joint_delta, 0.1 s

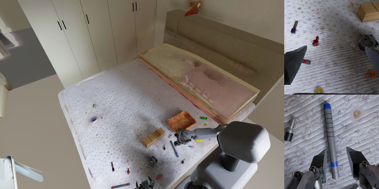R joints -32 51 -30 109 123 -11 87, 366 -133 82, 15 -5 -99, -34 -94 -1, 34. L joints 114 -74 -72 -135 -20 31 38, 289 341 255, 77 -21 -61, -25 -97 2, 88. Camera 41 520 1495, 56 -40 -73, -58 -81 0

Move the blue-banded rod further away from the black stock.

R511508487485498503495499
